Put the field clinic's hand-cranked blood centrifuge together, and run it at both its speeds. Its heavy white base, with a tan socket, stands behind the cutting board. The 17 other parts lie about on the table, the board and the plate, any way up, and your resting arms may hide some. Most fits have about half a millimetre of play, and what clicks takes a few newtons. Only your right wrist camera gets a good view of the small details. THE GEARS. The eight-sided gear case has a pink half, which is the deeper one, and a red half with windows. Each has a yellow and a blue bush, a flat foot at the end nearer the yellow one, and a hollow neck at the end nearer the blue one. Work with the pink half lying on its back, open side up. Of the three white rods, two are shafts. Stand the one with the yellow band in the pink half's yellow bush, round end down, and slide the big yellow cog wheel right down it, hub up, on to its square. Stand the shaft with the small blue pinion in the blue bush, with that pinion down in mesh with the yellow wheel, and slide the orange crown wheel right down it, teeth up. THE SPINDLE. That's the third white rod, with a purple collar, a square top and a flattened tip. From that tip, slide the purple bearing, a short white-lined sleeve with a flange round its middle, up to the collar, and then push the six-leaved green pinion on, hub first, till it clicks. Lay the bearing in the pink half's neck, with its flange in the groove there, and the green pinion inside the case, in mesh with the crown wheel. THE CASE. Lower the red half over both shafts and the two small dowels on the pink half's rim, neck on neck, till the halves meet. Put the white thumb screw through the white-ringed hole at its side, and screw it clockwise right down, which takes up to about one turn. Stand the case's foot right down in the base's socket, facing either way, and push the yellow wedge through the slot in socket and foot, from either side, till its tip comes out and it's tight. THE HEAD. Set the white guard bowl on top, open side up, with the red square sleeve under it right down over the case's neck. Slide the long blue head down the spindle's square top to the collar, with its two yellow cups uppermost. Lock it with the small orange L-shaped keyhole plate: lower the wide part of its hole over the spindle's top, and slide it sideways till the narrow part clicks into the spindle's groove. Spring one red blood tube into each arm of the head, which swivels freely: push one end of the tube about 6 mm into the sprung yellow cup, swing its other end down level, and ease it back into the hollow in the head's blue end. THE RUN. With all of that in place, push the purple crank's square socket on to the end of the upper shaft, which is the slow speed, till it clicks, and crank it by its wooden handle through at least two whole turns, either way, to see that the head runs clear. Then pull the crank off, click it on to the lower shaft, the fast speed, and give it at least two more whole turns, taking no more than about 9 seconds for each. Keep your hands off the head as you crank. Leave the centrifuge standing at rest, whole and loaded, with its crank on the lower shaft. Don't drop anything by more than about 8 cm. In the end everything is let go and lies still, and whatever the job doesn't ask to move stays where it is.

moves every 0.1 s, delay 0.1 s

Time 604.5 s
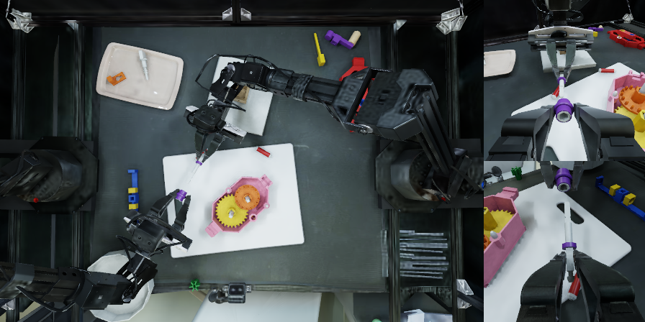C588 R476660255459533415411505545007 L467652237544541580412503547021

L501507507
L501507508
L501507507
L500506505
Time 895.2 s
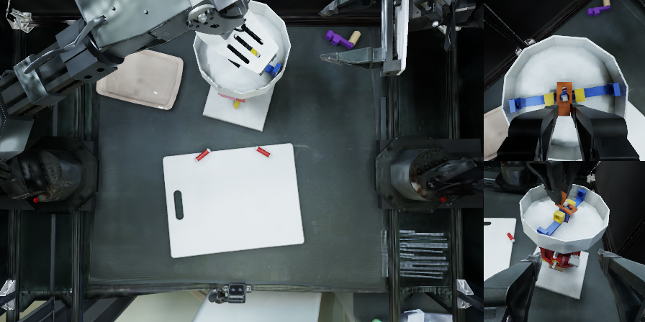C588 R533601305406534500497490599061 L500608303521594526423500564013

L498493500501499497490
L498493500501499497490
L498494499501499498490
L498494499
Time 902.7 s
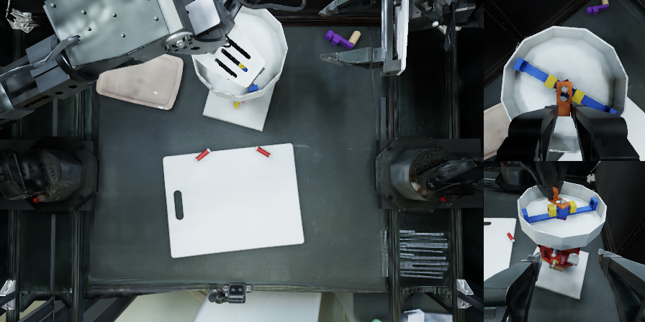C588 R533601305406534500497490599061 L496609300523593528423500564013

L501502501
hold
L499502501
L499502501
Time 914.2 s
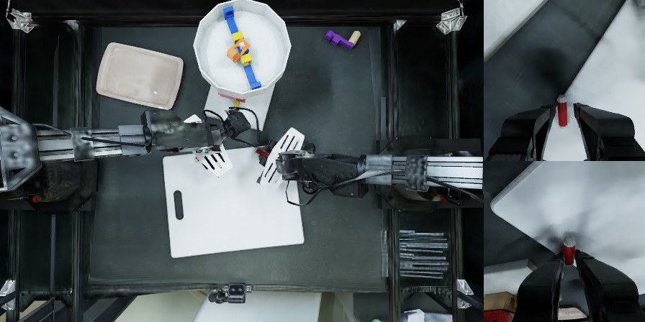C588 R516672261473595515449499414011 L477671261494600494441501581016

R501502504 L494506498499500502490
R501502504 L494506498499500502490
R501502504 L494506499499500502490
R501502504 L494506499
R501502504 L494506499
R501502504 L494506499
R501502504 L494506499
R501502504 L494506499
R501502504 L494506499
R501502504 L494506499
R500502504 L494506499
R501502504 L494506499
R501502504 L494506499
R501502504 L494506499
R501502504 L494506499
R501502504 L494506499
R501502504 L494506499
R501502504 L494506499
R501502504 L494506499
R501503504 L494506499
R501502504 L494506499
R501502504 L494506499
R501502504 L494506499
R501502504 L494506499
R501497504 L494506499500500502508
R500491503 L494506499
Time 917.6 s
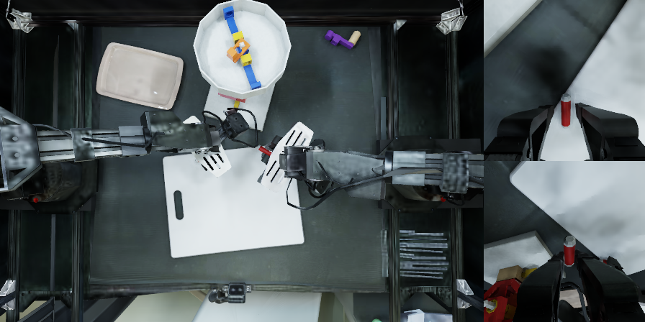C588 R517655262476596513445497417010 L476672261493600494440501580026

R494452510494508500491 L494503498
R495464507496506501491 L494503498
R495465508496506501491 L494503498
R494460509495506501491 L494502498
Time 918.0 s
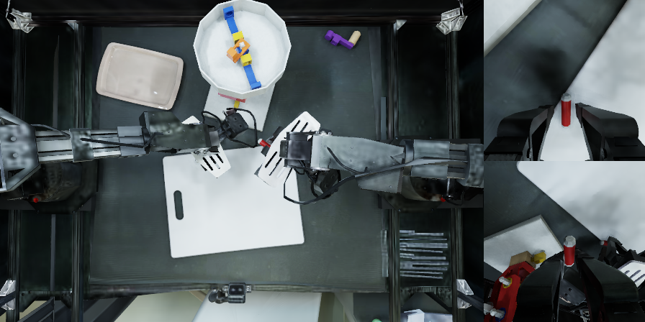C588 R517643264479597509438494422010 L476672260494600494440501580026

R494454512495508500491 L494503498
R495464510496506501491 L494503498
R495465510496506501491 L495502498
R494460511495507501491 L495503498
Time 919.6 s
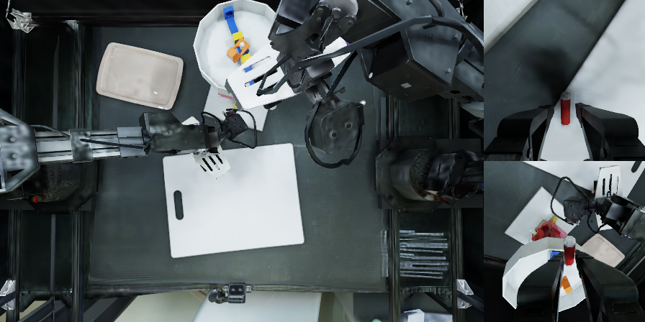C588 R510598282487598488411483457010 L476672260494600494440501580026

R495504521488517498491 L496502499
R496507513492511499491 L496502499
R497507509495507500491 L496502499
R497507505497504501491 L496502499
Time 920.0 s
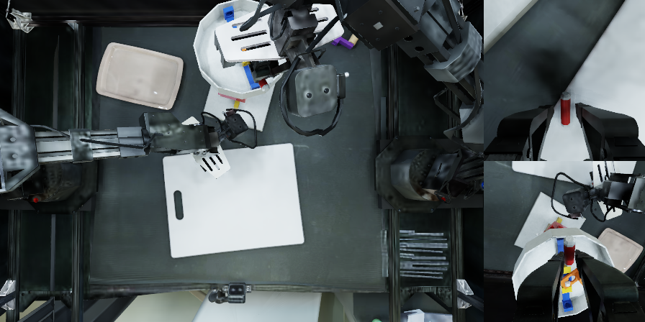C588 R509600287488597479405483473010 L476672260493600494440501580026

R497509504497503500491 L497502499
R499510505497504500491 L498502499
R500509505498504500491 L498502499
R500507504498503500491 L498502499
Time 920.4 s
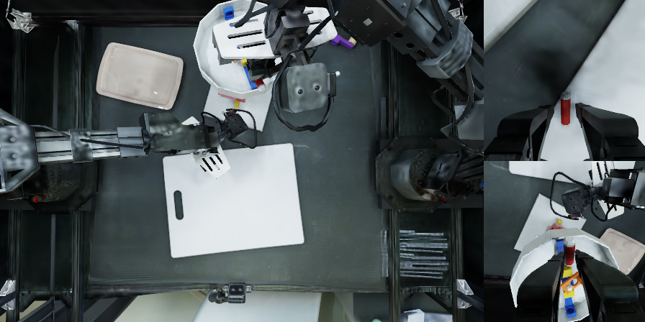C588 R508603288488597478405483476010 L476672260493600494440501580026

R500504504 L498502499
R500503505 L498502499
R499504506 L498502499
R499504505 L498502499
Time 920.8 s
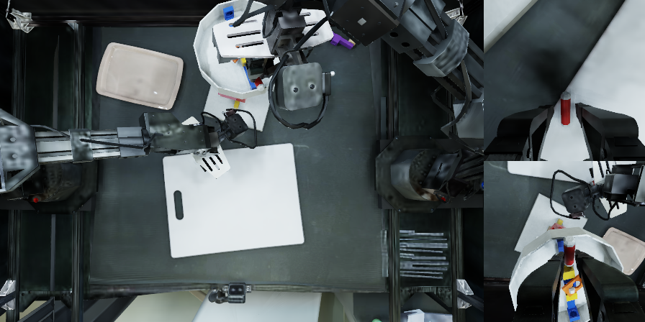C588 R508605289488597477404483478010 L476672260493600494440501580026

R500502504 L498502499
R500500502 L498502499
R501499502 L498501500
R501499502
R501499502
R500499502
R500499502
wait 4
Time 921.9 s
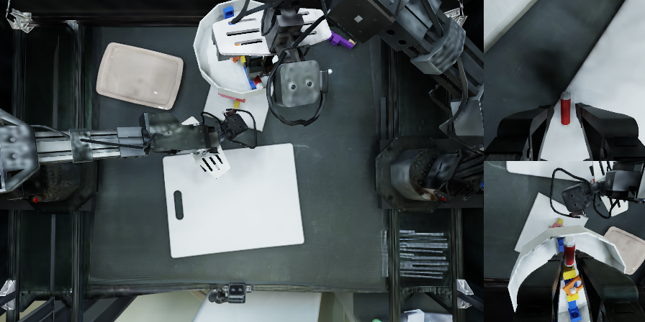C588 R508606289488596477404483478010 L476672260493600494440501580026

hold
hold
hold
R500501501 L498501500499501501474
R500502501 L499501500499500501474
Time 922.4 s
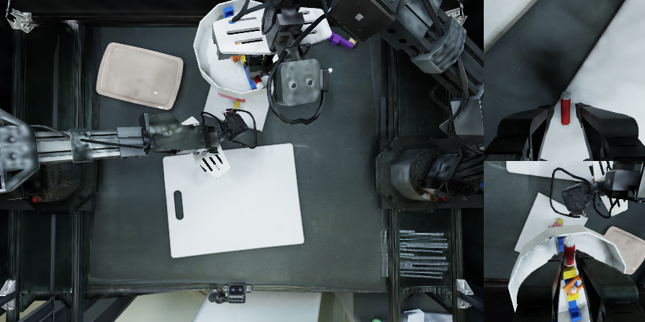C588 R508606290487596477404482478010 L476672260493600493440501580020

R500505502502500501491 L499501502500500500486
R499508503 L500501502500501500490
R500504502 L501500502500501500490
R501501502502500501491 L501500503500500500490
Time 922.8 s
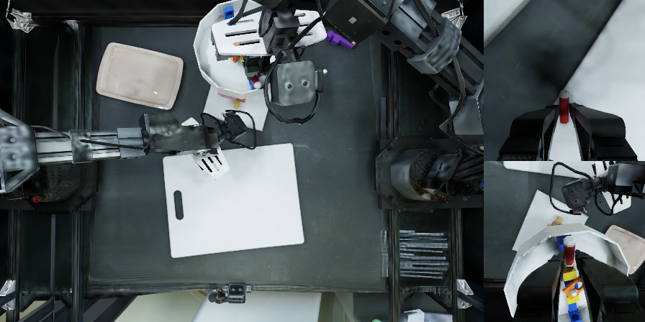C588 R507609291487597477404482478010 L475672259492599493440501580011

R501501503 L501500503
R501499502 L501500503
R501498503502500501491 L501500503
R501499504 L501500503
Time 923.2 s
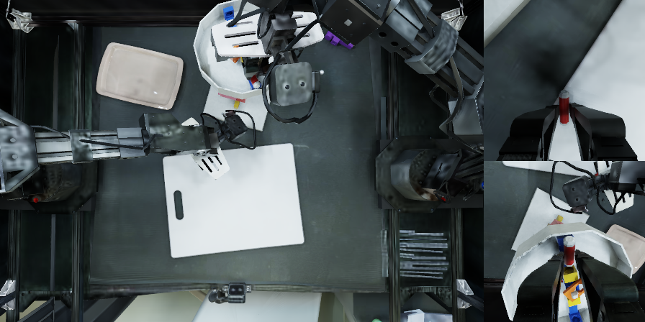C588 R507611291487597478404482478010 L475672259492599493440501580011

R501499504 L501500503
R501498503 L501500503
R501499502 L501500503
L501500503
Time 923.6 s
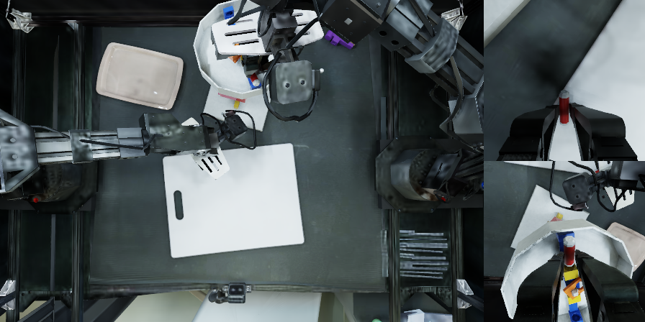C588 R506611292486597479404482478010 L475672259492599493440501580011

L501500503
L501500502
L501500502
L501500502
L501500502
L501500502
L501500502
hold
L500501502
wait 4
R500499501
R499499501500501501491
R498499503
R498499505502501502491
R498499507
R498499507502501502491
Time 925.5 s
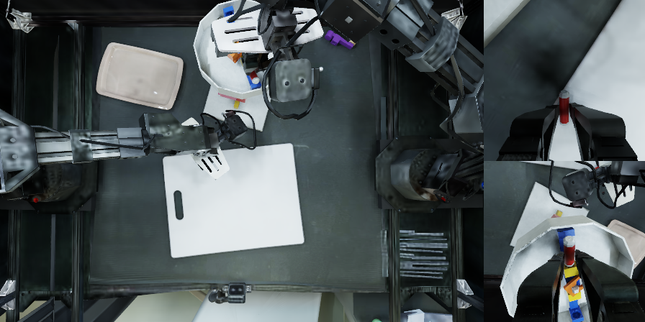C588 R506611294485597481404481478010 L475672259492599493440501580011

R498498508503500502491
R497499508503500503491
R497499508503501502491
R498499508502501502491
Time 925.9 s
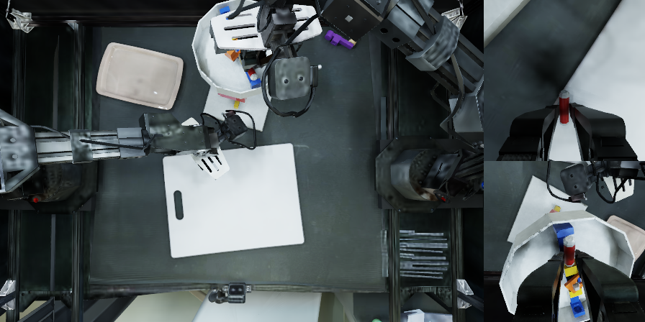C588 R505611295483597482405479477010 L475672259492599493440501580011

R500499506
R500499505
R501499505
R501499505
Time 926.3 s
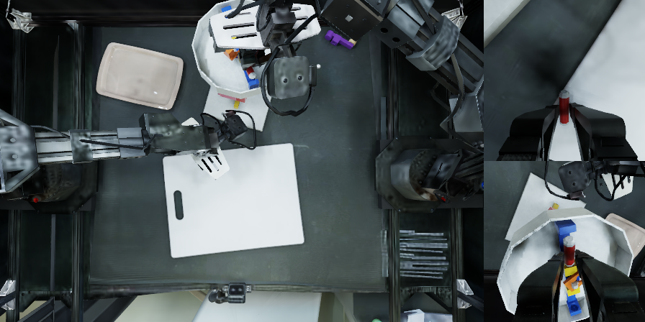C588 R505611296482597483405479477010 L475672259492599493440501580011

R501499505
R501499505
R501499505
R501499505
R501499504
R500499503
R500499502
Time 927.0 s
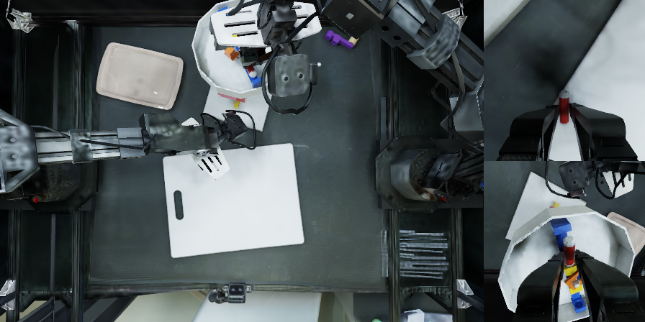C588 R505611297482597483405479478010 L475672259492599493440501580011

hold
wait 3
R500499501502500501491
R500500501503500501491
R501501500506499501491
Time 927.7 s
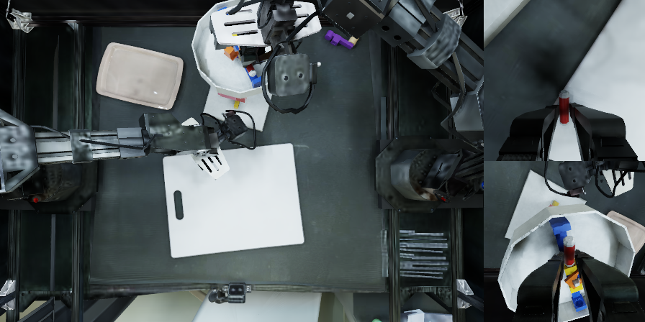C588 R505611297481597484405478478010 L475672259492599493440501580011

R501502499509499502491
R501503499511498503491
R500503499511498503491
R500503498511498503491
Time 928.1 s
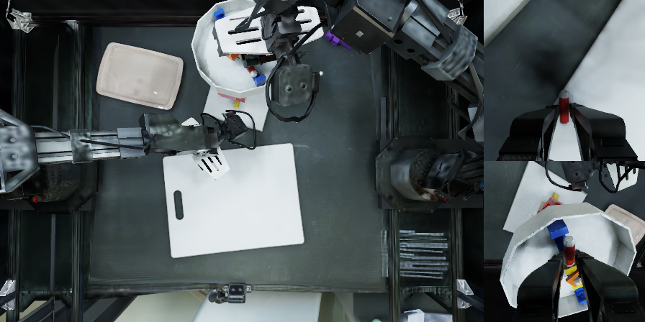C588 R505612297479597493406478474010 L475672259492599493440501580011

R500503498511498502491
R500504498511497502491
R500504499512497502491
R500504498512497503491
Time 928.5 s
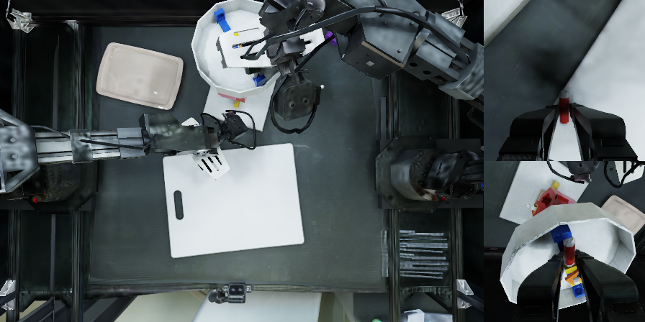C588 R505612297475597507408478469010 L475672259492599493440501580011

R500505498511498502491
R500505498509498502491
R499504497508498502491
R500504497505499501491
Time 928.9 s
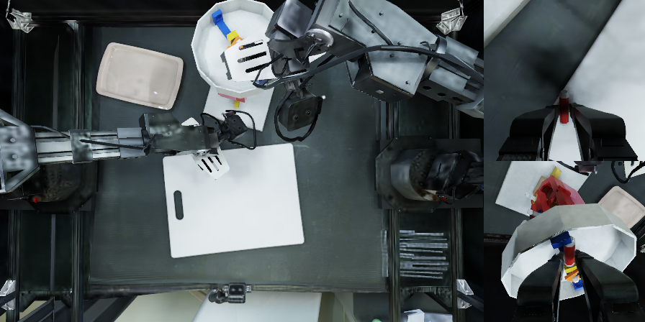C588 R506613297472594516409479464010 L475672259492599493440501580011

R499503497
R499503497
R499503497
R499503497
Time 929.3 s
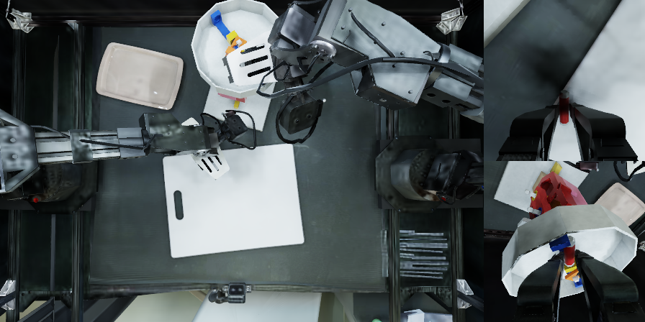C588 R506613297470594519409479464010 L475672259492599493440501580011

R499503497
R499503497
R499503497
R499503497
R499503497
R498503497
R499503497
R499503497
R499503498
R499503497
R499503497
R499503497500499499491
R499503497
R499503497500498498491
R499503497
R498503497
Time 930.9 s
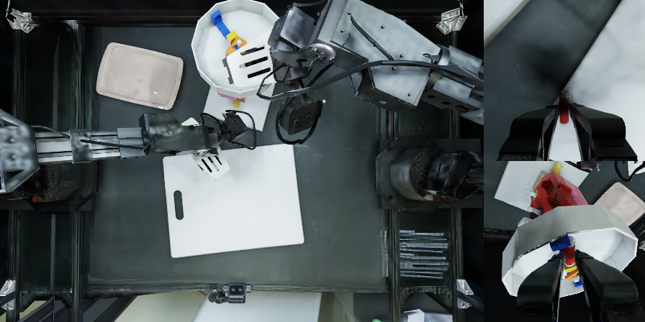C588 R506613297471594520409479463010 L475672259492599493440501580011

R497502497
R498502497
R497502497
R497502497
R497501497
R497503497
R497502498
R497502498
R498502499
R497502498
R498502498
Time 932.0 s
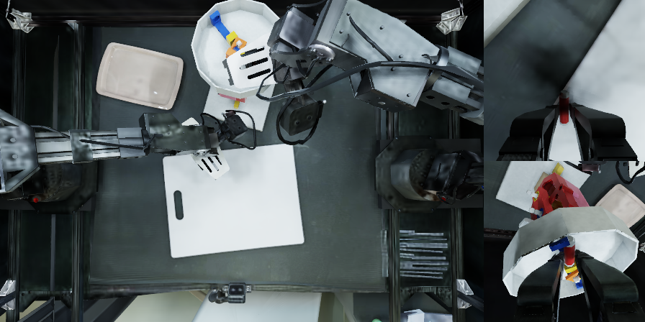C588 R506613297472594520409480463010 L475672259492599493440501580011

R498502498
R498502498
R497502498
R498502498
R498501499
R498501499
R498501498
R498501499501498500491
R499501499
R500501499500496499491
R501502499500494499491
R501501500500494499491
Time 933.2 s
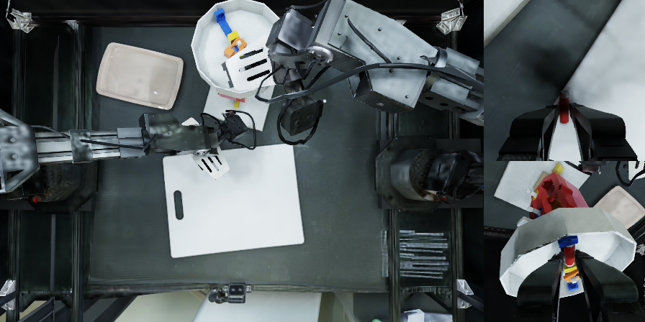C588 R506613297471594520411481459010 L475672259492599493440501580011

R502501501500495499491
R503501502500495498491
R504501503500495498491
R503501504500495499491
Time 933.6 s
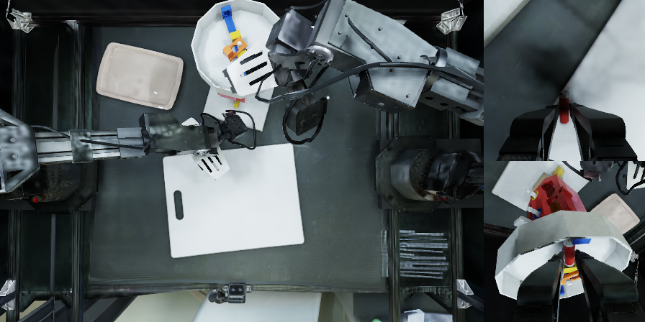C588 R506613296471594518415483451010 L475672259492599493440501580011

R503500504500495499491
R503500504500496499491
R503501504500497499491
R503500504
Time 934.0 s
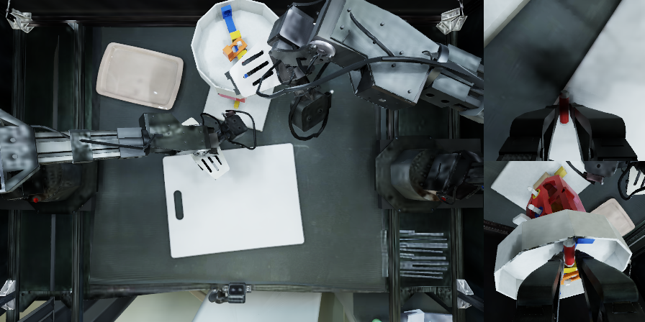C588 R506613296471594517418485444010 L475672259492599493440501580011

R503500504
R503500503
R503500503
R503500504
R503500503
R503500503
R503500503
R503500503
R503501503
R503500504
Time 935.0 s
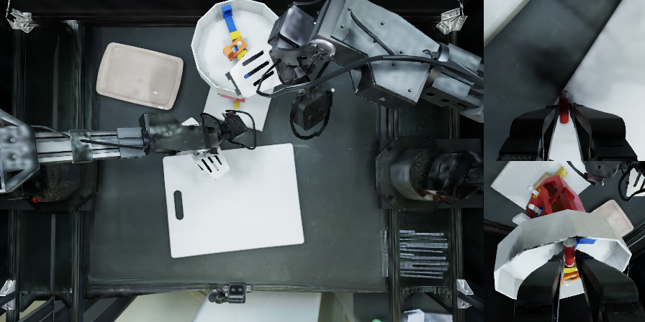C588 R506613296471594516419485444010 L475672259492599493440501580011

R502500503
R502500502
R501500501
R501501502
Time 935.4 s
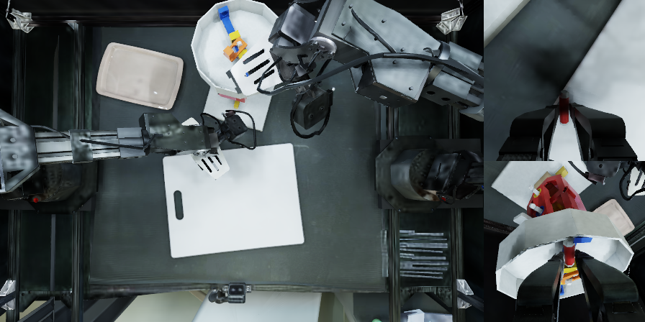C588 R506613297471594516419485444010 L475672259492599493440501580011

R501500501
R501500501
R501500501
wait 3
R501500501
hold
hold
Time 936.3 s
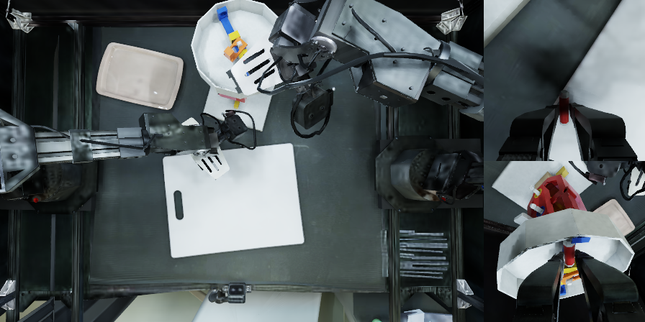C588 R506613297471594516418485444010 L475672259492599493440501580011

hold
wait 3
R500501500499501501491
R500500500499503501491
R500500500498505501491
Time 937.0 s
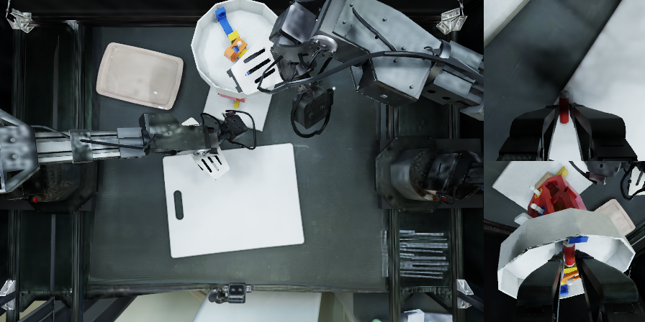C588 R506613297471594516418484445010 L475672259492599493440501580011

R500500499498506501491
R500501499498506501491
R499501499498506502491
R499500499498505502491
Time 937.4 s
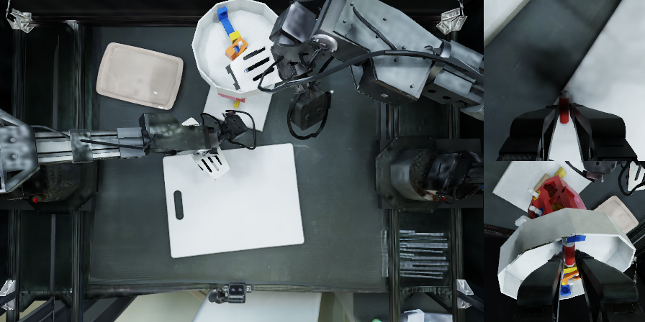C588 R506613297471594516415482451010 L475672259492599493440501580011

R499500499498504501491
R500500499498504501491
hold
hold
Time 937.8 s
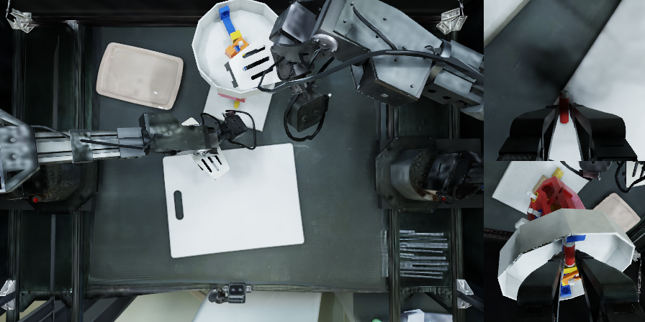C588 R506613297471594515413480455010 L475672259492599493440501580011

hold
hold
hold
hold
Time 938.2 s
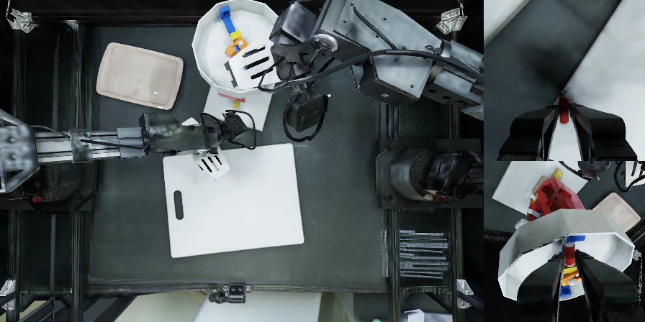C588 R506613297470594515413480456010 L475672259492599493440501580011

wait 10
R500500500500501500491
R500500500499503500491
R499500500499504501491
R499500499499504501491
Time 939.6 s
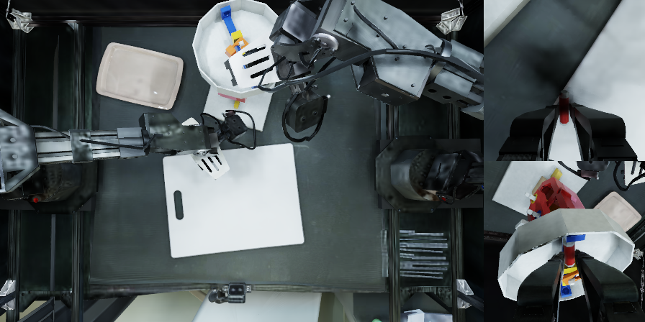C588 R506613297470594515411479459010 L475672259492599493440501580011

R499501500499503501491
R499501499
hold
R500501499
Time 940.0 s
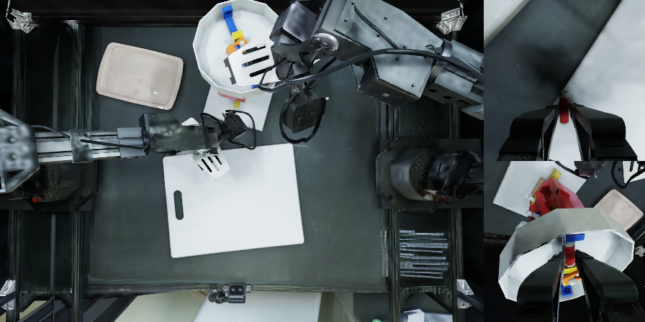C588 R506613296470594515411478461010 L475672259492599493440501580011

R500501498499500499491
R501502497
R500501497
R500502498
R500502497499500499491
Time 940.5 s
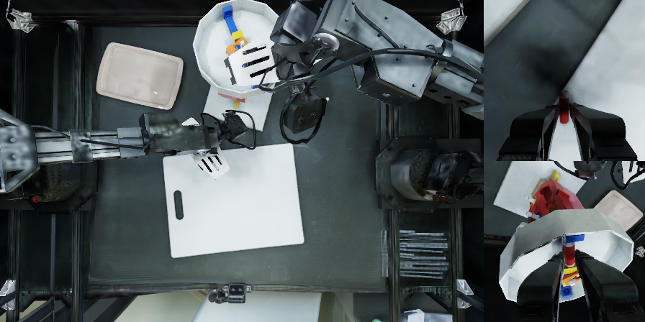C588 R506613296470594514410477462010 L475672259492599493440501580011

R500502497
R500502498
R499502498
R499502498
R499502498
R499502498
R499502498
R499502499
R499502498
R499501498
hold
R499501498
hold
R498501499
R499501499
R498501499
R498501499502500500491
R498502499503501500491
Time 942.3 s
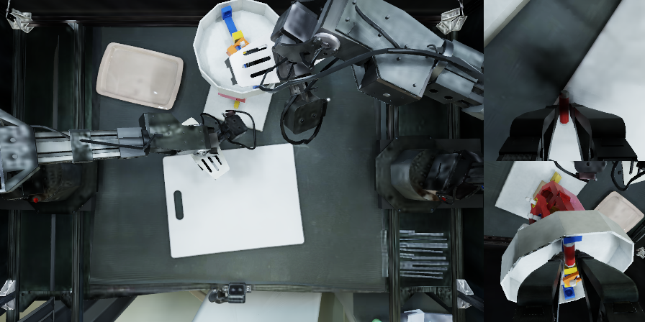C588 R507613296471595514410478462010 L475672259492599493440501580011

R499502500504501499491
R500501499504500499491
R500501499504500499491
R500501499504500499491
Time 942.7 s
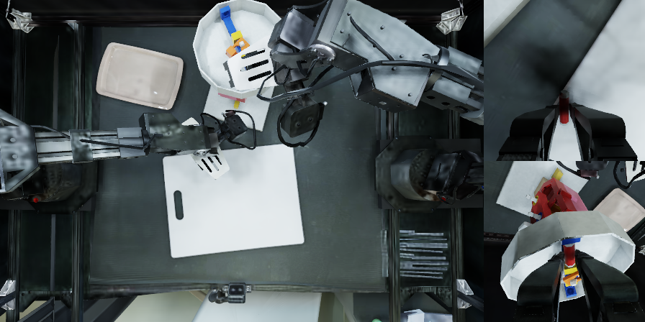C588 R507614296472594518409481463010 L475672259492599493440501580011

R500500498503500499491
R499500497
R499500497
R500499496
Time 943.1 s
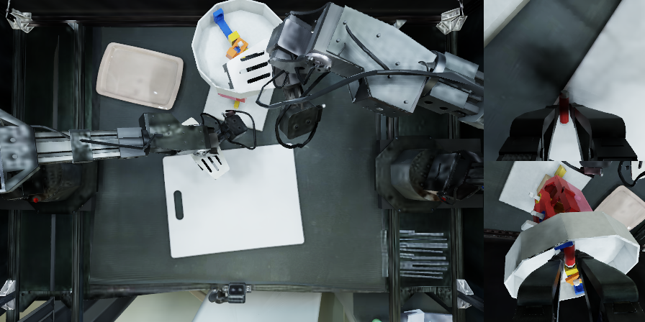C588 R507614296473594521409482464010 L475672259492599493440501580011

R500499495
R500499494
R500499494
R500499493
R500499493
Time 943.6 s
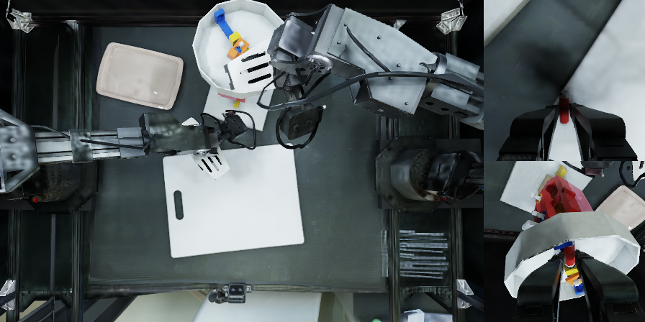C588 R507614296474594521408482464010 L475672259492599493440501580011

R500499493
R500499493
R499499494
R498499494
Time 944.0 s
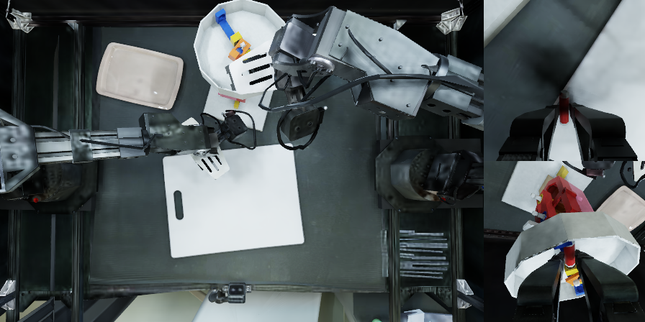C588 R508614296474594521408483464010 L475672259492599493440501580011

R499499494
R498498494
R498499494
R498499494
R498499494
R498499494
R498499494
R498499494
R498498495
R499499496
R499499498
